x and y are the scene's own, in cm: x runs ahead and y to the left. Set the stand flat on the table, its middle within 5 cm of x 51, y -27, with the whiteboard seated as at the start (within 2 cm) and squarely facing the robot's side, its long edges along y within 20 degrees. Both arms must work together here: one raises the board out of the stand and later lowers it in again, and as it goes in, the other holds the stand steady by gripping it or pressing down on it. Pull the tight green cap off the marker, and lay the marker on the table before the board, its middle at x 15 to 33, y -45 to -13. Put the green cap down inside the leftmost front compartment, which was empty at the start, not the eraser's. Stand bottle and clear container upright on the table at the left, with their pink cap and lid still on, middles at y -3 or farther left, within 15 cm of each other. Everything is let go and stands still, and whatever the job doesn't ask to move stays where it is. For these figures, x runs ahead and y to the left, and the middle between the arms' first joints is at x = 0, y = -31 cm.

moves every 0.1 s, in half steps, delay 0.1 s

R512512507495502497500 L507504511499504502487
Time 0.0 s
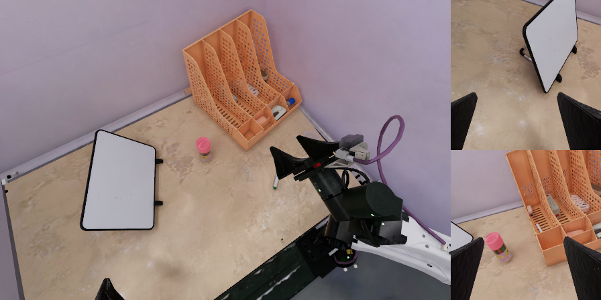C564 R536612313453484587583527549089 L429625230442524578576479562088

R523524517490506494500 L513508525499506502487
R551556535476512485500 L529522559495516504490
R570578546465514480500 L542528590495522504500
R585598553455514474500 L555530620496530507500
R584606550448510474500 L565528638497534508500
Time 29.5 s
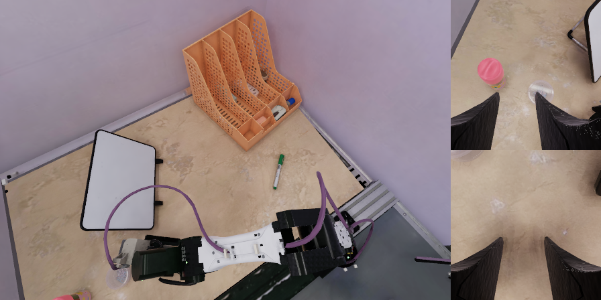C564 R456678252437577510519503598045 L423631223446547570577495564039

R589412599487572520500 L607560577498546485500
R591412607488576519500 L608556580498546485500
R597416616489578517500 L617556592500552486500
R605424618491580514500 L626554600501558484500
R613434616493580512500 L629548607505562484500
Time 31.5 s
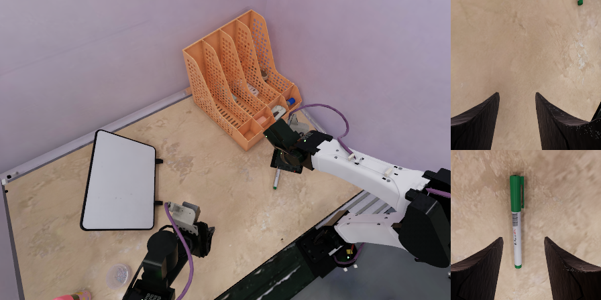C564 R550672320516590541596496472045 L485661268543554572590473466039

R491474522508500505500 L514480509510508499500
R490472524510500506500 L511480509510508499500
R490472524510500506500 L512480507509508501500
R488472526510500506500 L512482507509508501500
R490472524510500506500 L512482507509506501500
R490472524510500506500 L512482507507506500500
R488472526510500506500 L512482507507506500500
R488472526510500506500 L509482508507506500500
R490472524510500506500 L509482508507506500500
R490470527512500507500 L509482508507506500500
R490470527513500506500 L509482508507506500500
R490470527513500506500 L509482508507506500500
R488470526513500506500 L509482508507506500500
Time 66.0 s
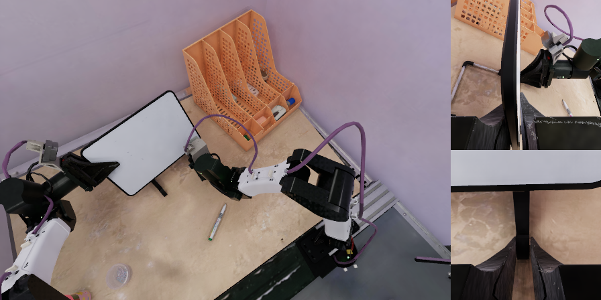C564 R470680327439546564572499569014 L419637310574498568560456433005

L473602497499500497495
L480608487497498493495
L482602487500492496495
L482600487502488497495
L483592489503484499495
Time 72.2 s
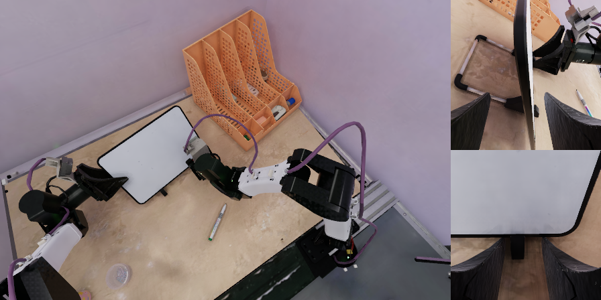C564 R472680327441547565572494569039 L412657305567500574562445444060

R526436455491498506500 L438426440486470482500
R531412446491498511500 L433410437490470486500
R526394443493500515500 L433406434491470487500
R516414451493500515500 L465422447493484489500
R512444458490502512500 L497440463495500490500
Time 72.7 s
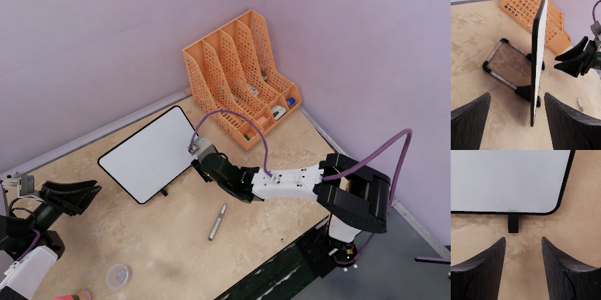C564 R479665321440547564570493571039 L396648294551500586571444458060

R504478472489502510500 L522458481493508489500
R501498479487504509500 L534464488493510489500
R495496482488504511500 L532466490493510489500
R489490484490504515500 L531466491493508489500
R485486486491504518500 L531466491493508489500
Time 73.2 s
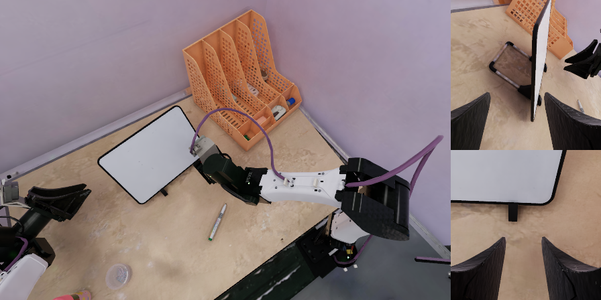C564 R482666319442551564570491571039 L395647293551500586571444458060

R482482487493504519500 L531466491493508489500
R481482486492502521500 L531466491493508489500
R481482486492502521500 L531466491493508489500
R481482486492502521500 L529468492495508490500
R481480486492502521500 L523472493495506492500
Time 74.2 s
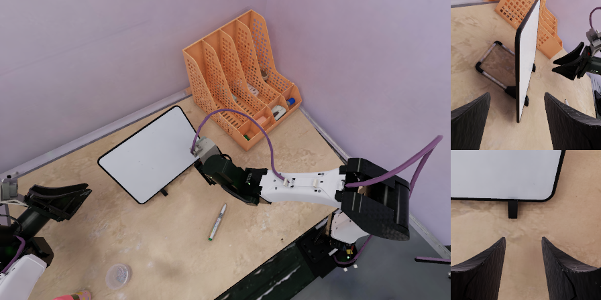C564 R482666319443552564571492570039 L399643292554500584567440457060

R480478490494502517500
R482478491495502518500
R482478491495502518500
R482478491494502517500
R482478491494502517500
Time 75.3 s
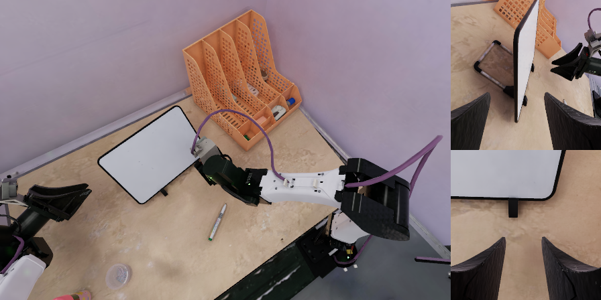C564 R482667319443552564571492570039 L399643292554500584567439457060

R479476492495500518500
R479476492495500518500
R479476492495502518500
R479476492495500518500
R479476492497500517500
R481478493497500517500
R481478493497500517500
R481478493497500517500
R481478493498500515500
R481480493498500515500
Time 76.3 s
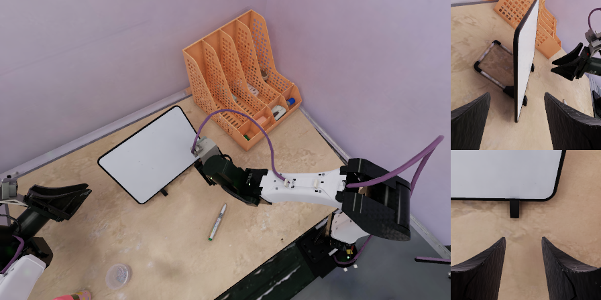C564 R481666318442551564571494570039 L399643292554500584567439457060

R484482495497500512500
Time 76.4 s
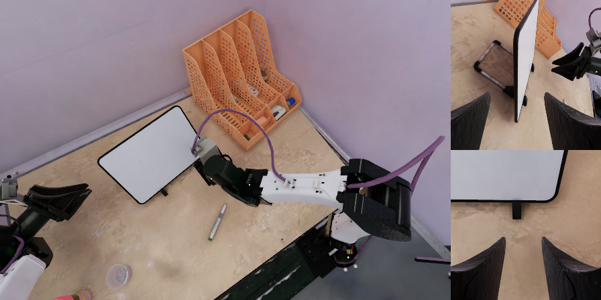C564 R481666318442551563571495570039 L399643292554500584567439457060

done
